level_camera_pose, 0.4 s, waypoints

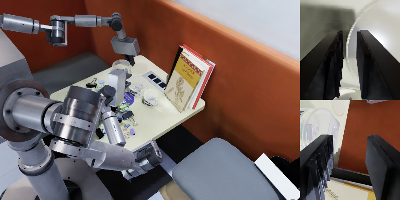R -107 801 982, 33 34 88, 12 -94 32, 31. L -113 920 1279, 19 98 8, 89 -15 -42, 13. Camera 939, 0 69 72, 100 1 0
R473700496533534588512406532031 L472730570519598508589485458013

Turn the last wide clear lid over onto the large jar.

R473700496533534588512406532030 L472731570520598507589485458011
